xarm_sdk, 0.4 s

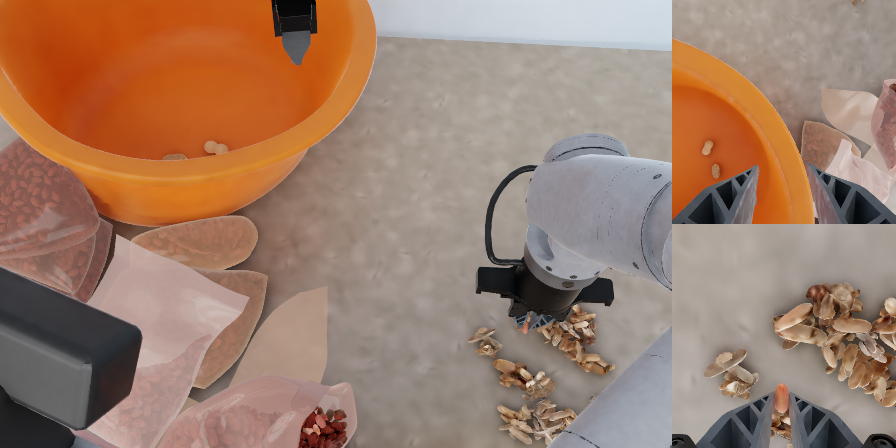R 452 -206 54, 0 0 -100, 31 -95 0, 7. L 470 90 353, 0 0 -100, -87 -49 0, 28. Camera 1 -166 856, 51 23 -83, 41 -91 0
right.set_servo_cartesian([452.4, -205.5, 54.4, -179.8, -0.1, 18.0])
right.set_gripper_position(70)
left.set_servo_cartesian([470.5, 90.2, 353.5, 179.9, -0.2, -60.4])
left.set_gripper_position(290)

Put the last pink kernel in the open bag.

right.set_servo_cartesian([452.4, -206.7, 59.3, -179.8, 0.0, 18.0])
right.set_gripper_position(0)
left.set_servo_cartesian([470.5, 90.4, 353.7, 180.0, -0.2, -60.4])
left.set_gripper_position(298)
